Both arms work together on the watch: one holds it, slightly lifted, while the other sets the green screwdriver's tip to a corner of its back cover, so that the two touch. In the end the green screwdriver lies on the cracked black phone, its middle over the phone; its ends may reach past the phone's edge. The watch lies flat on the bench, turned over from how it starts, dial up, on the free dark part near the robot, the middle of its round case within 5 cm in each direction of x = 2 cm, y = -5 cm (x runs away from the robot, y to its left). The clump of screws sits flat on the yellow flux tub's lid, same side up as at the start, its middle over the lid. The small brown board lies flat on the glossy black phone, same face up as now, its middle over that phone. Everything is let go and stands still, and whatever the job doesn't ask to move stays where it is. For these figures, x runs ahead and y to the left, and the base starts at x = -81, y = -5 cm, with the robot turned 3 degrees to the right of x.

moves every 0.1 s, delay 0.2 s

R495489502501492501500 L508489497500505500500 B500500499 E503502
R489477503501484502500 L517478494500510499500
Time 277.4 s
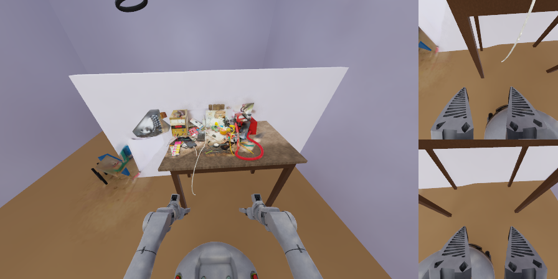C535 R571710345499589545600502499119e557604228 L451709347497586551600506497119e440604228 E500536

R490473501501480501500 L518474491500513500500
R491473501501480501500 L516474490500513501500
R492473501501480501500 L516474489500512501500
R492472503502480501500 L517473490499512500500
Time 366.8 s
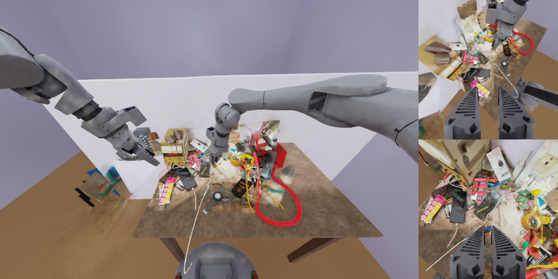C534 R508625378488598516583502555019e584530320 L445583342533591524558501418059e381498251 E500536

R498498499
R498498499 L499503498
R498498499 L498502499
hold
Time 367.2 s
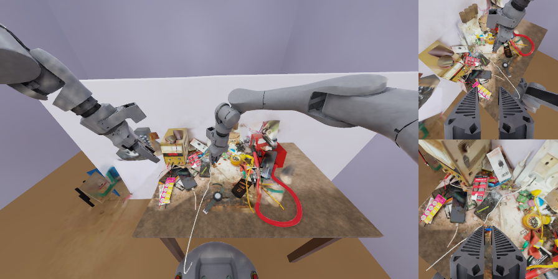C534 R508625378488598516583502556019e584530320 L446581343534591525557502418059e381498251 E500536

hold
hold
hold
hold
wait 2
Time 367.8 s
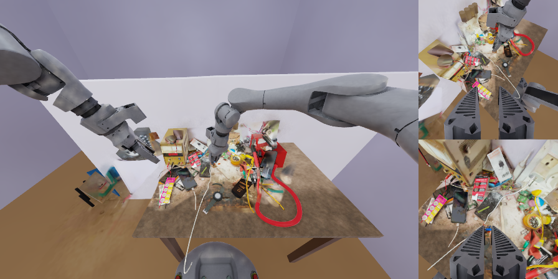C534 R508625378487598515583502556019e583530320 L445581343533591525558502418059e381498251 E500536

R495504501e494502502
R481514502499501499500e479508504
R463528501e461516506
R446538497e447524504
R434542492500501500500e438528499
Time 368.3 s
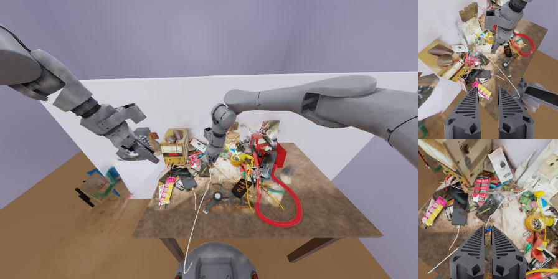C534 R503628379488598515584502555019e577532321 L445581343533591525558502418059e381498251 E500536

R430541486e435529493
R432535481501500501500e440526487
R442526480e452521486
R463517486e469514489
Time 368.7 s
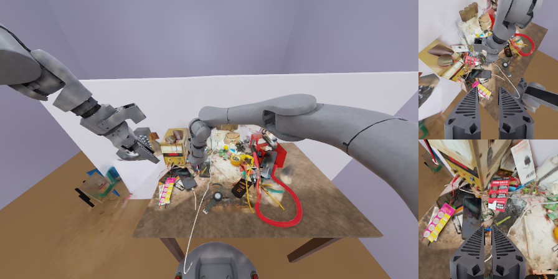C534 R478642376488598516585502553019e555541320 L445581343533591525558502418059e381498251 E500536

R484508493e488507495
R496504498
R501502501
R501502501
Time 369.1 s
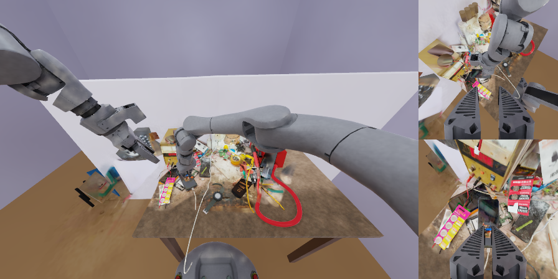C534 R465647371487598516584503553019e543546316 L445581343533591525558502418059e381498251 E500536

R501502501
R502502501
R502502501
R502502501
R502502501
R502502501
R502502501
R502502501
R502502501
R501501501
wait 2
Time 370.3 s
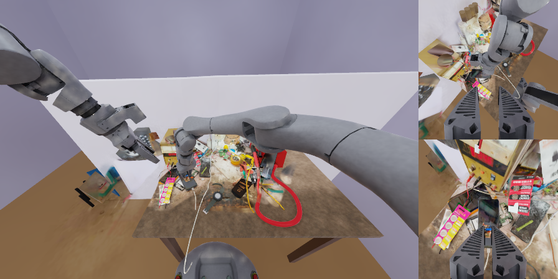C534 R466648372487598516584502554019e543546316 L445581343533591525558502418059e381498251 E500536

R501502501
R500504501
R499505500
R498505499
R499504499
R499504499e502500501
R499504499
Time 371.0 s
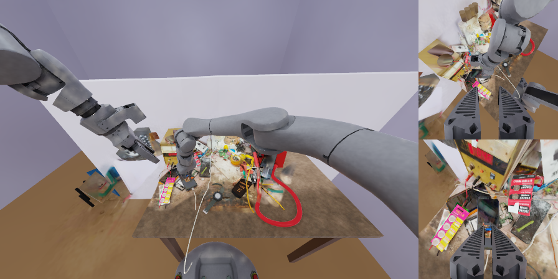C534 R466649372487598516585502553019e542547316 L445581343533591525558502418059e381498251 E500536

R497501500
R497500500
R498501499
R498502498
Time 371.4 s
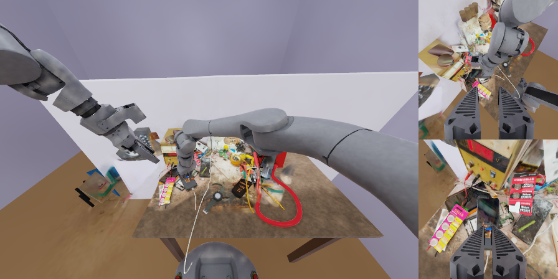C534 R466651372488598516584502553019e542547316 L445581343533591525558502418059e381498251 E500536

R498503499
R498503499
R499503499
R499503499
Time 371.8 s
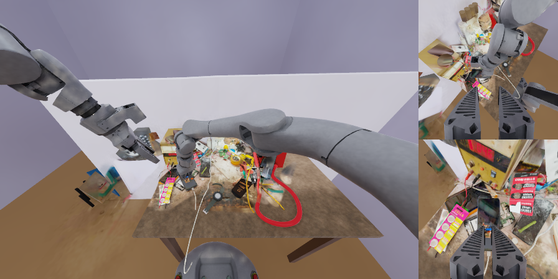C534 R465651372487598516585502553019e541548315 L445581343533591525558502418059e381498251 E500536

R499503500
R499503499
R499502499
hold
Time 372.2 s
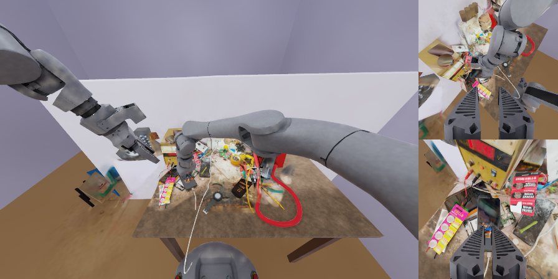C534 R465652372487598516585502553019e541548315 L445581343533591525558502418059e381498251 E500536

hold
hold
hold
R500500499501500500516
R500500499501500500516
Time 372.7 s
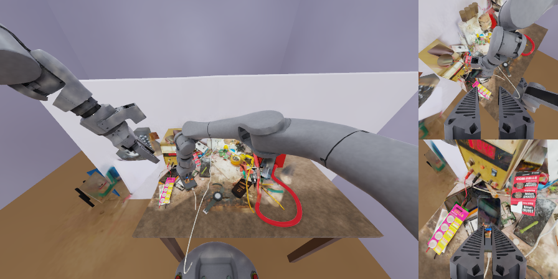C534 R465653372487598516585502553019e540548315 L445581343533591525558502418059e381498251 E500536

R501500501500500500510
R501499502
hold
hold
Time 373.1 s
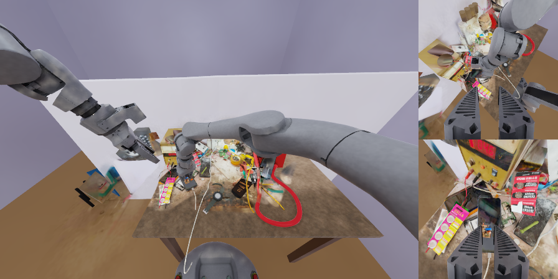C534 R465653372487598517585502553033e541548315 L445581343533591525558502418059e381498251 E500536

hold
R500492500
R500484500
R511473496
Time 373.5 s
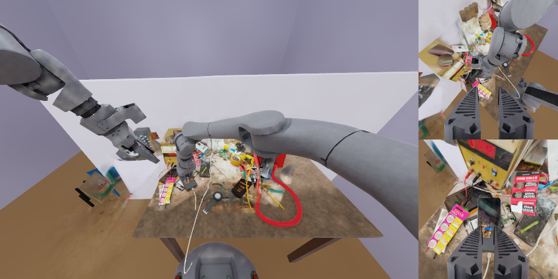C534 R465653372487598517584502554033e542548315 L445581343533591525558502418059e381498251 E500536

R523467493
R531463496
R534462495
R536461494e547453509
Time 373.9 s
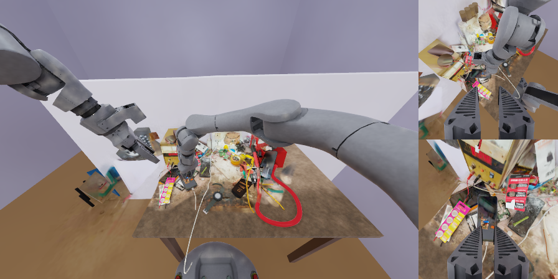C534 R470643368488598516584502555033e551541319 L445581343533591525558502418059e381498251 E500536

R536461494e543447505
R520469503502501501500
R506486505
R500497501
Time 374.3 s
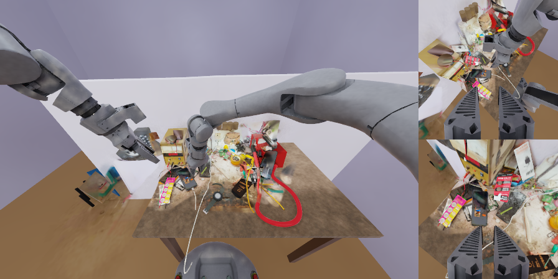C534 R484630365488598516584502554033e567527323 L445581343533591525558502418059e381498251 E500536

hold
hold
hold
hold
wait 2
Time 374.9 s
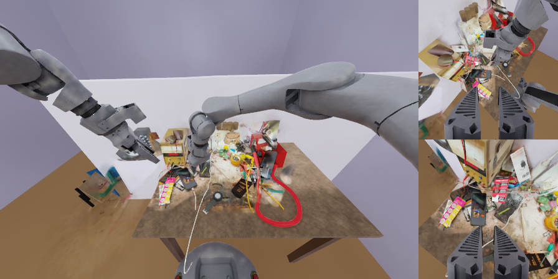C534 R484628365487598516584502554033e568525323 L445581343533591525558502418059e381498251 E500536

hold
hold
hold
hold
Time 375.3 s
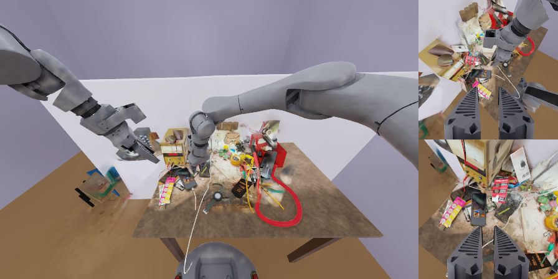C534 R484628365487598516584502554033e569525323 L445581343533591525558502418059e381498251 E500536

hold
hold
hold
hold
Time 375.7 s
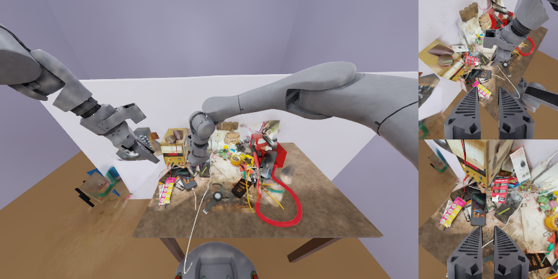C534 R484628365487598516584502554033e569525323 L445581343533591525558502418059e381498251 E500536

hold
hold
hold
hold
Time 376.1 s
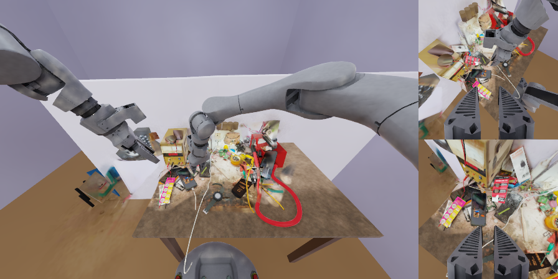C534 R484628365487598516584502554033e569525323 L445581343533591525558502418059e381498251 E500536

done
